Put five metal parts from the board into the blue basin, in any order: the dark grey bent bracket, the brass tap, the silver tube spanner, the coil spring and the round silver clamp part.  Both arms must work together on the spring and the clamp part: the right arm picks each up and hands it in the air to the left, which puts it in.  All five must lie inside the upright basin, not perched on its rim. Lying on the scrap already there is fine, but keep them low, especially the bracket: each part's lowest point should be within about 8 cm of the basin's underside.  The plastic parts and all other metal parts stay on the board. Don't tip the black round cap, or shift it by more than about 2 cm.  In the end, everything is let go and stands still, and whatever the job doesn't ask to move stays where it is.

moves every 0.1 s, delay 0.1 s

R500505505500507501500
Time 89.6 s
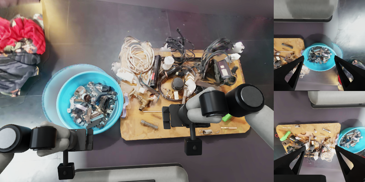C571 R545646272501600496400501498089e605587215 L457666257502600500400502495089e399609194

R501511509499515502500 L498501499
R501520515498525504490 L498501499
R501524519497532505490e499501500
R502527522497535505488e498501501
R502525524498536505493
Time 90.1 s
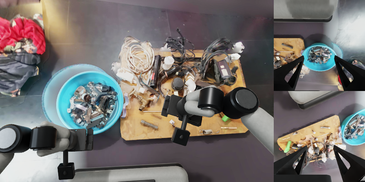C571 R544656279491599493409495541076e604590215 L457666257502600500400502495089e399609194

R500524526499536505489
R500528522497536505492
R499529521497536506489
R499530520497536507493
R498530520496536507489
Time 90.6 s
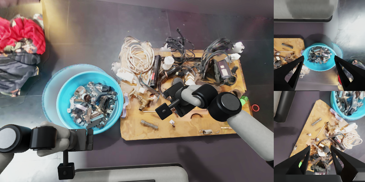C571 R544667293480598503455488589058e602598217 L457666257502600500400502495089e399609194

R497530520496536507492
R496528521497535507489
R497528522497536507493
R497528523497536507489
R496529521497536507492
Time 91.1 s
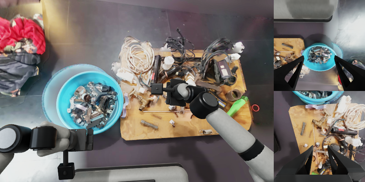C571 R543680306474596514520491598039e593613222 L457666257502600500400502495089e399609194

R494530519497536507489
R494531518497535507493
R492536516497526506493
R490541514497518505500
R492536510497509503500
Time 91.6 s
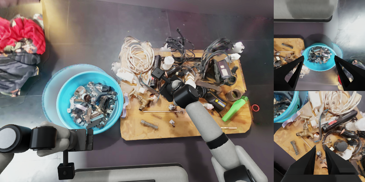C571 R541696317476594524568498574025e578629227 L457666257502600500400502495089e399609194

R493528508499502502500
R497515504
R501505501
R502501500
R502501500
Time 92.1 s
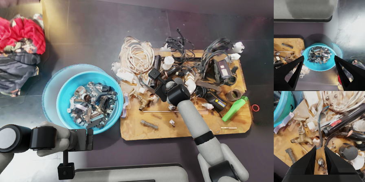C571 R539703319475594524569500572025e570633229 L457666257502600500400502495089e399609194

R502502499
R502502499
R502501500
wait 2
R500510501
R499519503
R496522502
R494519502
R495517502
R496516501
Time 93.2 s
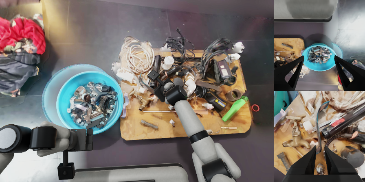C571 R539712320475594524569500572025e566634230 L457666257502600500400502495089e399609194

R496514501
R496513502
R498508501
R499504498
R500503497499501500475
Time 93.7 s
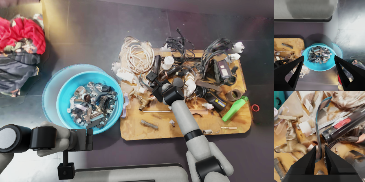C571 R537717322475593525569500572025e562634232 L457666257502600500400502495089e399609194

R500502498499501500475
R500502498499500500490
R499502498499500500491
R499502498499500500491
R500502498499500500491
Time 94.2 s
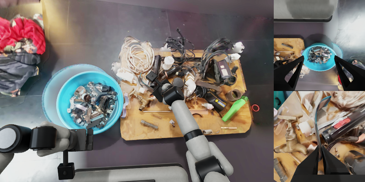C571 R538717322475594525569499572010e562634232 L457666257502600500400502495089e399609194

R500502498
R500502498
R500501499
R501501499
R501501499
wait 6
R500493501
R500486502
R500470504
R498456506
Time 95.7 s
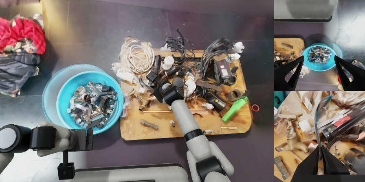C571 R538712319476595522570501571010e565633232 L457666257502600500400502495089e399609194

R494444509503499501491
R492439509504499500491
R471449504504498500491
R452462499503498501491
R433480494502497502491
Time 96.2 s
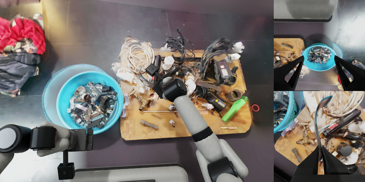C571 R531694318478595523571499570010e567631232 L457666257502600500400502495089e399609194

R424488494502497502491
R424491492502497502491
R426492493502498502491
R429492493503499502491
R426491493503498502491
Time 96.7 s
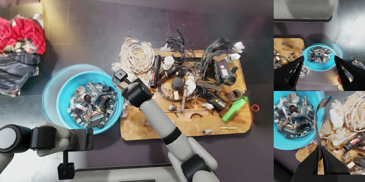C571 R497694311477595522570500572010e549635233 L457666257502600500400502495089e399609194

R434501494502498502491
R445511495502498502491
R468524500502499502491
R485533503
R496527506
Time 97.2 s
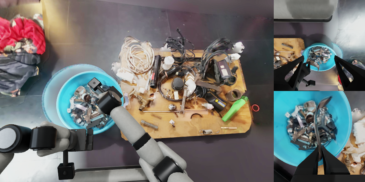C571 R476706306475594521568501574010e532636232 L457666257502600500400502495089e399609194

R497518505
R491508508503499502491
R493507508503499502491
R497503505
R498500502
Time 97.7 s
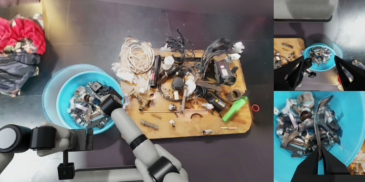C571 R475713307474594523567501574010e528636232 L457666257502600500400502495089e399609194

R500499502
R500499502
hold
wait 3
R500499501501500500520
R500499501500500500520
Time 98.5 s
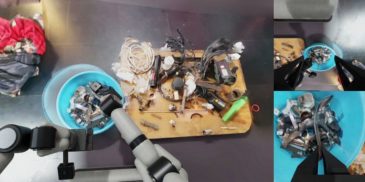C571 R475714307474594523567501574012e529636231 L457666257502600500400502495089e399608195

R500486501500500500516 Le498485504
R500473502 Le497480505
R501455502 L498497503
R502444501 L499498503
R524454495501495498500
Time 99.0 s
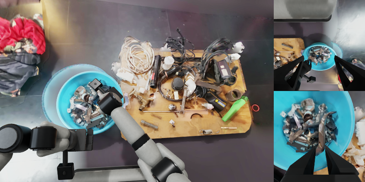C571 R477699307475594523568501573027e536636231 L457665257501600501400501497089e399604196

R544470487499490495500 L500502499e498481504
R564492481497490491500 Le499479505
R569502481497490491500 L496497504
R565502479498489492500 L509503510502496500500
R565499481498489492500 L521511513501493499500
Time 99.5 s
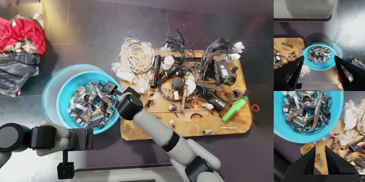C571 R503693298481597516553497585027e562631231 L457665259501600502400501494089e400604198

R563499481498488493500 L537517522502489499500e518531521
R563499481498488493500 L546520531504486499500e526534528
R564500479497489492500 L552518539506486499500
R563499478497489492500 L555518541506485499500
R562498479498489493505 L559521536505485499495e544529532
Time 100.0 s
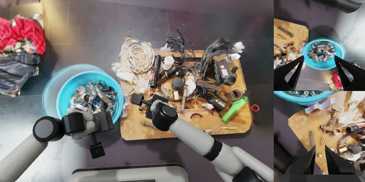C571 R535694289491599509534494594027e587617224 L477676276500600508406503466089e413621208

R561499478497489493505 L560520535506486499495e545518533
R562500477497489493500e529459479 L557517540508486499500
R562499478497488493500e525460478 L559515542508486499500
R563496481498489492500 L562519536507487499500e556506531
R562498479498489492500 L563518536507487499500e559498530
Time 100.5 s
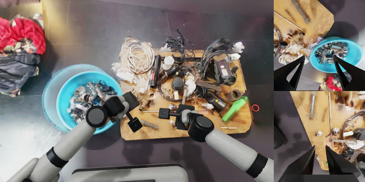C571 R567695280502600504513495599031e602600214 L502690295497599512422505437084e438634222

R560499477497489493500 L551521537508491500500
R561500476496489493500 L544526534508494500500
R556511480497491493500 L529525521506498501500
R547522483498493495500 L517520512505502501500
R525529487498496498500 L508508509506503501500
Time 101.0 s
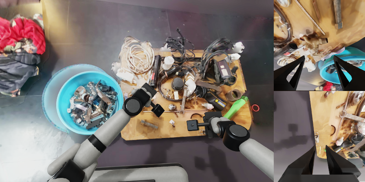C571 R596699271513599502494499600031e607590206 L518703308496599516433509427084e460634231

R510526493 L502501506505503502500
R499514501 L502496505505504502500
R493504504 L501495506505504502500
R495499504 L502495506505504502500
R496499503 L502495506505504502500
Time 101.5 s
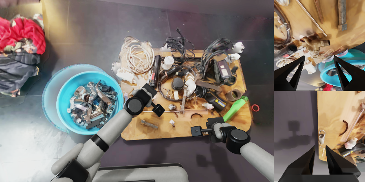C571 R599706268514599500494501600031e607594206 L518705308497599516433509426084e462634231

R496499503 L502497504504503502500
R497499503 L500498503502502501500
R497499503
R498499502
hold
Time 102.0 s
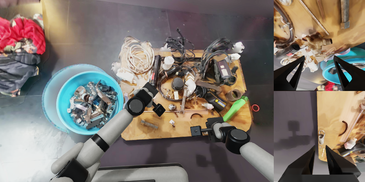C571 R599706269514599500493501600031e607595206 L519703309496598519431511429084e462633231

hold
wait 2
R498511501 L500510500
R497521503 L499520500
R498525500 L499522499
R499524496 L503518500
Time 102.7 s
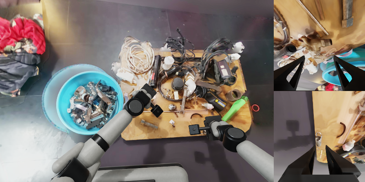C571 R598711270514599501493500600031e606598208 L517710309494598519430510429084e464633232

R501520498 L505515502
R502518500 L504514503
R501512498 L504514501
R501506497 L504512502
R502502498500500500468 L504506502
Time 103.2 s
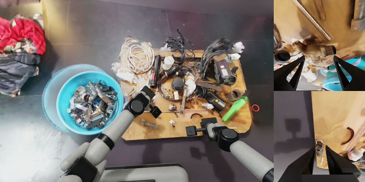C571 R598718270513599501493500600031e604604209 L517718310494598520430510429084e469632233

R502501499500500500468 L504501500
R503501498500501500480 L504498501
R503502497499501500480 L503498501
R503501498500501500480 L503498501501499500460
R502501497 L502499501500499500460
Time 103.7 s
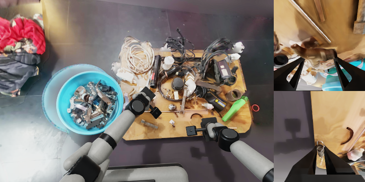C571 R598718271513599501493500600020e604604209 L517719310494598519430510429069e471631233

R500501498 L502499501500499500460
R499501498 L501499500500499500460
R499501498 L501499500500500500460
L500500500500500500460
hold
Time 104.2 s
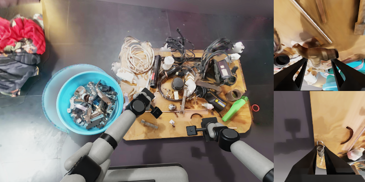C571 R598718271513599502493499600020e605602208 L518719310495598519430510429067e471631233

hold
R500488500 L499493502
R500474500 L499486504
R496459503500499499490 L500471505
R493449509 L499460504
R473455515509488506490 L493452504
R459465517515477513490 L486451503
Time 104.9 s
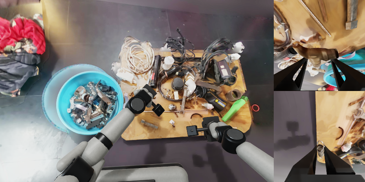C571 R590701273508599507486494599020e607594206 L519704311496598519430511429067e462632232

R448478511515473516490 L463465501501504501490
R444484511515474515490 L441482500501508501490
R439483515517474516490 L424500496499510503490
R436484515516473516490 L420504498499508503490
R436485515516473516490 L426500500500509501490
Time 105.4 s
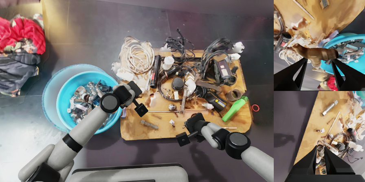C571 R560692276469591528449460576020e608591205 L492696308497598519422509439067e440629228

R434484518517473516490 L430496502501510500490
R437485516516474516490 L431495502502510499490
R434485515516473516490 L430496501501509500490
R433484516517473516490 L428499500500509501490
R432484515516473517490 L429501500501509500490
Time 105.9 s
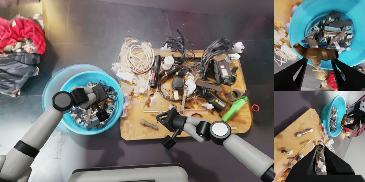C571 R527684282430567525440426531020e602606212 L459696306502598519412510455067e422621222

R436484514515475516490 L445514501501507500490
R439484514515476515490 L459528501500504501490
R452487511511482512490e465537520 L485532499
R464489509508488509490e471530513 L505526500500502497490
R480495503504494505490 L509513501501501497490
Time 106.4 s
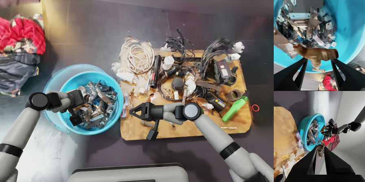C571 R501677288410543508457410493020e588623222 L441709304501598519409509461067e420620221

R494500501 L504501503
L501495505
L499495505
L499495505
L499496504
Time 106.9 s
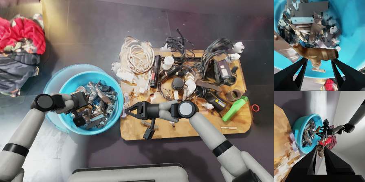C571 R500678287409542507458410492020e585626223 L442710304503598519409510461067e422622222

L499496503
L499497502
L500498502
hold
hold
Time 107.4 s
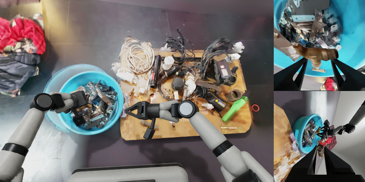C571 R500678287410542507457410492020e585626223 L442709305503598520409511461067e422622222

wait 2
L500505500
L500509500
L500512499
L503512498
L504513498
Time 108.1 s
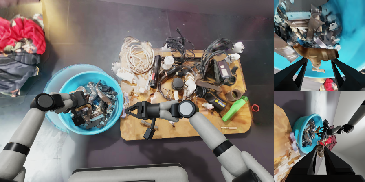C571 R500678287410542507457410492020e585626223 L441712306502598521409511461067e424622223

L503513498
L502509497
L502504497
L501502498499500500522
L501502499499500500522
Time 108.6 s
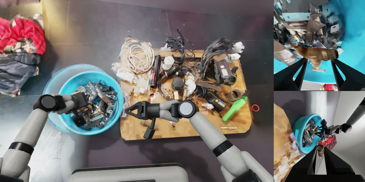C571 R500678287410542507457410492020e585626223 L441715305502598520409511461068e425624223

L501501499500500500520
L501503497
L501492496
L501479497
L502462496
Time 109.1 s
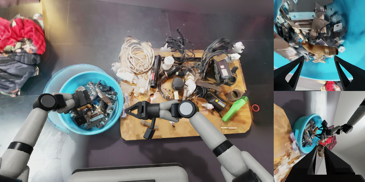C571 R500678287410542507457410492020e585626223 L444708306505598521409513461088e422621222

L502451496
L519454493500505488493
L534463488500510475493
L546473481499512469488
L552479478499511468492
